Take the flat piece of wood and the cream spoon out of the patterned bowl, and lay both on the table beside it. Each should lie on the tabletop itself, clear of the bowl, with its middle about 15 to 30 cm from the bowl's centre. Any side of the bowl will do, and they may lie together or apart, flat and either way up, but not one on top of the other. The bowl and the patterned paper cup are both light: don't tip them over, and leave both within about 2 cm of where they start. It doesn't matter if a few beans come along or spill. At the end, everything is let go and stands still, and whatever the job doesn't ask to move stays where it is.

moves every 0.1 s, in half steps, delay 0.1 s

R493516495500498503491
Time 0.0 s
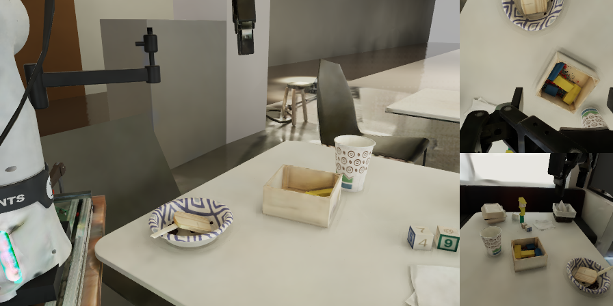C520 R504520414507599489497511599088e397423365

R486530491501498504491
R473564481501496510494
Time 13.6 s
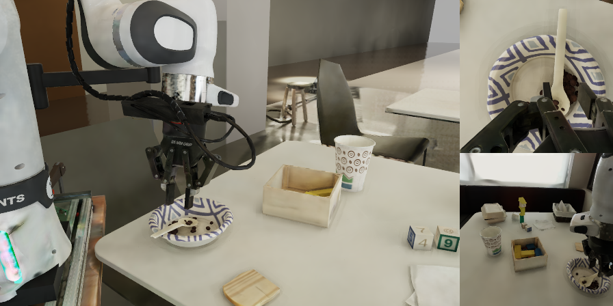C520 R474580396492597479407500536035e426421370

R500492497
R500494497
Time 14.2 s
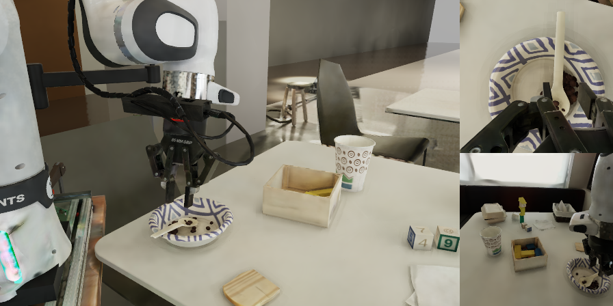C520 R474579395491597477407500537035e425421370

hold
hold
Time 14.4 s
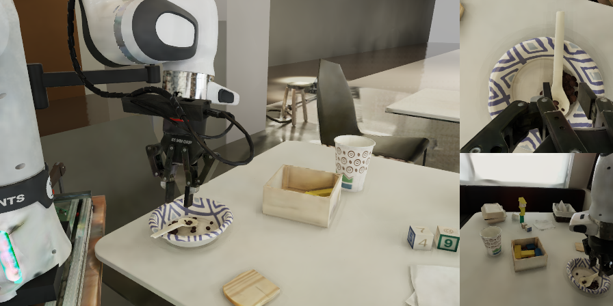C520 R474579395491597477407500537035e425421370

hold
hold
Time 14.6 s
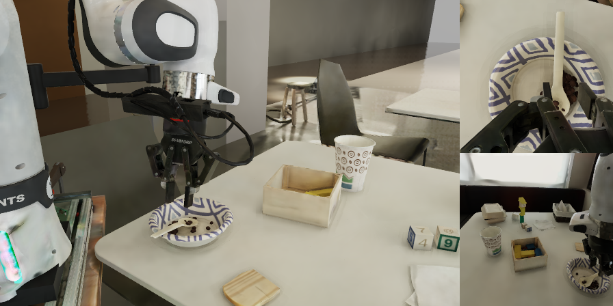C520 R474579395491597477407500538035e425421370

hold
R498518494
R498530491498496501500
R497542487
R498540491
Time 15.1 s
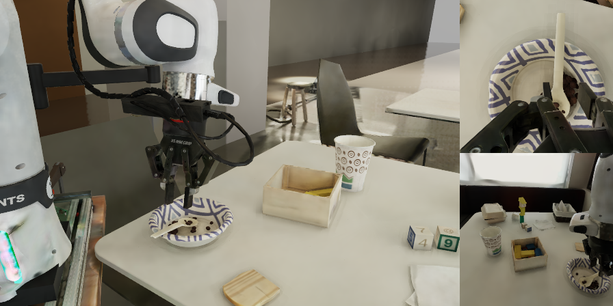C520 R474580395491597476407501537035e426421370

R498542491
R499540493
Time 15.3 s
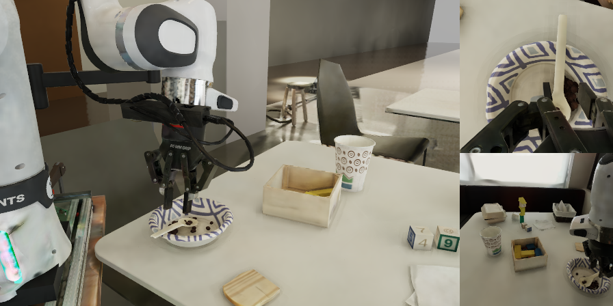C520 R473582394491596475407501536035e429421371

R502536496
R502536496
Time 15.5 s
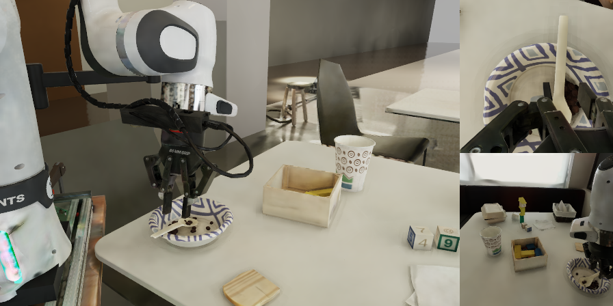C520 R473584393491596475407500536035e431422373

R503532497
R502532499
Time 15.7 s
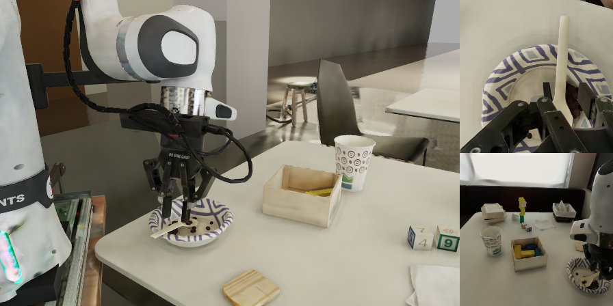C520 R473586393491596475407501536035e433422373

R503532500
R504526502
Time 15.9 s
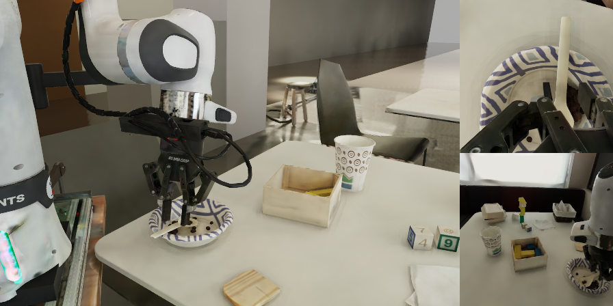C520 R473587392491596475407501536035e435423374

R504522502
R504516505
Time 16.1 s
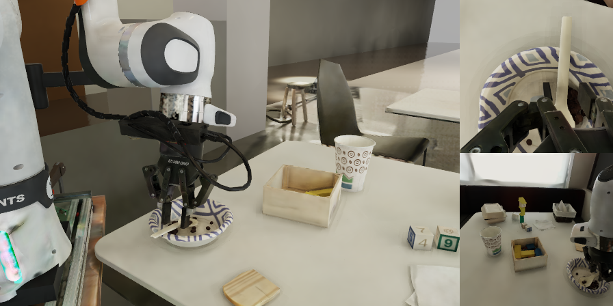C520 R473588392491596475407501536035e437423374

R504514505
R504512505
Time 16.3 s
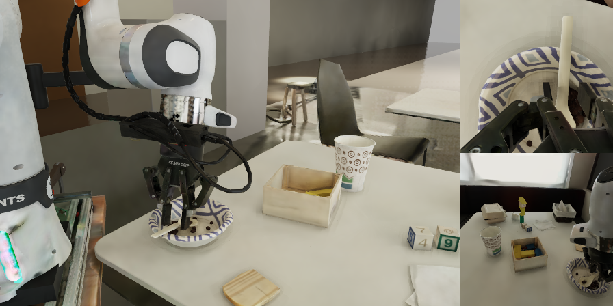C520 R473589392491596475407500536035e437423375

R504512505
R503510503
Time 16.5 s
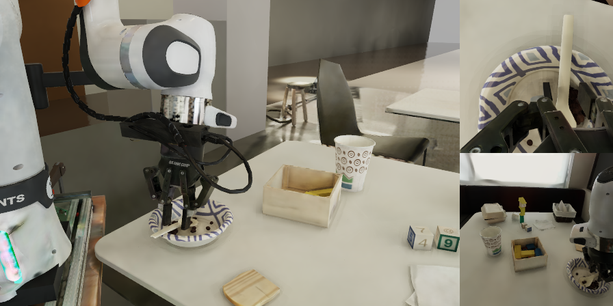C520 R473589392491596475407501536035e438423375

R500508503
R500504503
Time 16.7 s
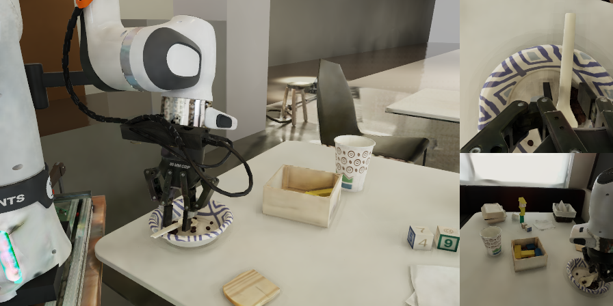C520 R473590392491597476407500536035e439424375

hold
hold
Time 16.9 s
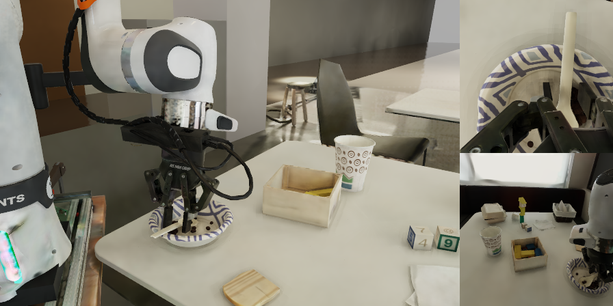C520 R473590392491597476407500536035e440424375

hold
hold
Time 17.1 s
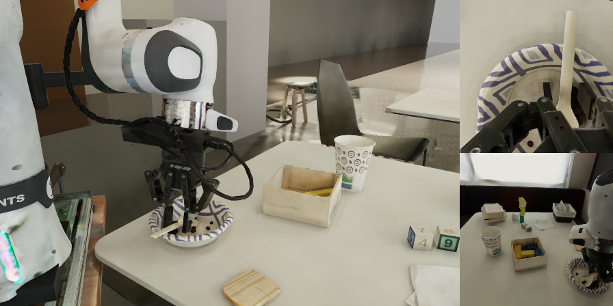C520 R473590392491597476407500536035e440424375

hold
R499498498500500500465
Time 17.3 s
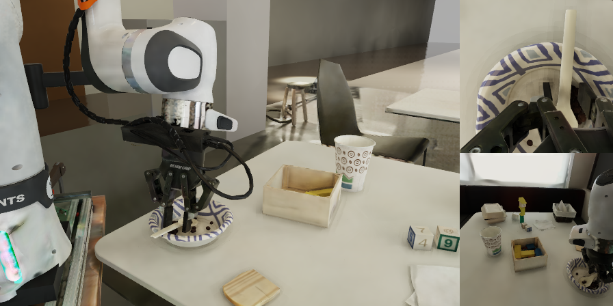C520 R473590393491597476407500536035e440424376

R500498497500500500465
R500498497500500500469
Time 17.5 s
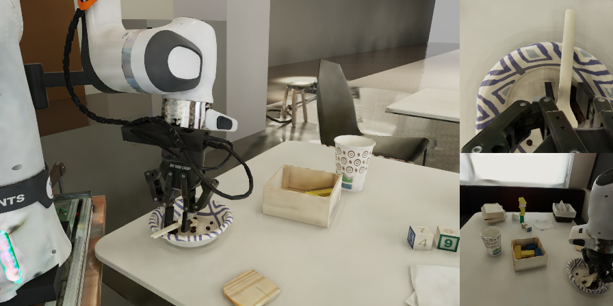C520 R473590393491597476407500536026e440424376

R500498497500500500479
R499498498500500500487
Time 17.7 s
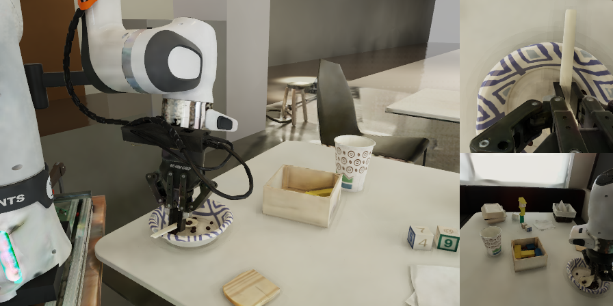C520 R473590393491597476407500536014e440424375

R499498498500500500487
R499498498500500500487
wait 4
R499486498
R499476498
R505458506507500496490
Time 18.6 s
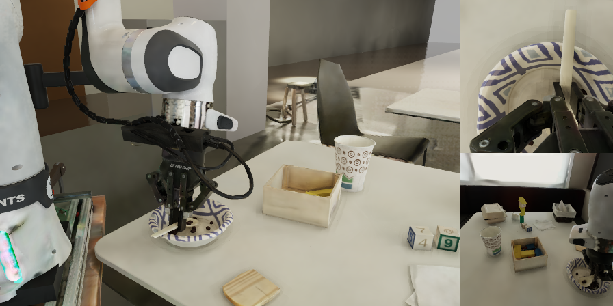C520 R474590393491597477407500537014e439424375

R512444514515498492490
R521440524519498491490
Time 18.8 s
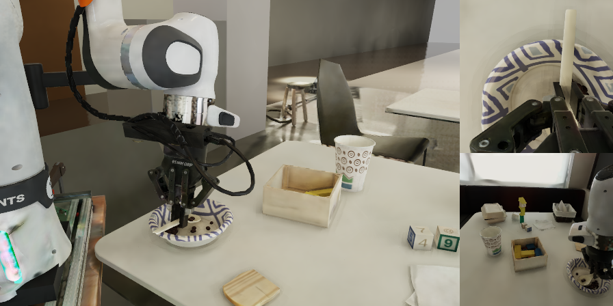C520 R475588393491597479407500537014e437423374

R525442531522496491490
R516458524516496494490
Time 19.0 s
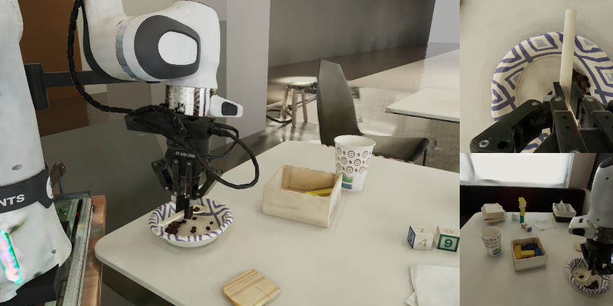C520 R477584395494598483407501537014e431422372

R503474513510498496490
R494490502
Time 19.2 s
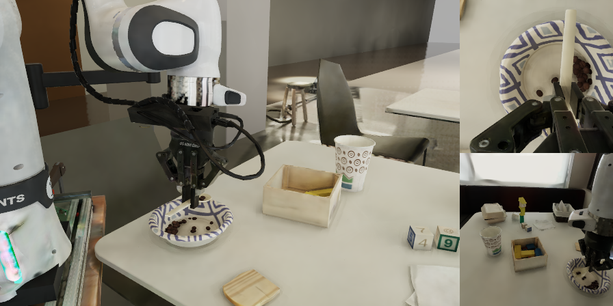C520 R479580397496599487407501537014e427421370

R490498501
R490500501
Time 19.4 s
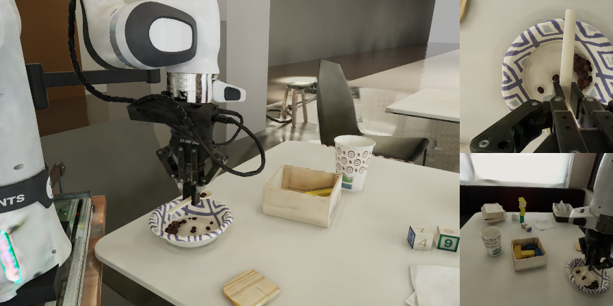C520 R480580397497599488407502537014e425421369

R491500502
R494500502
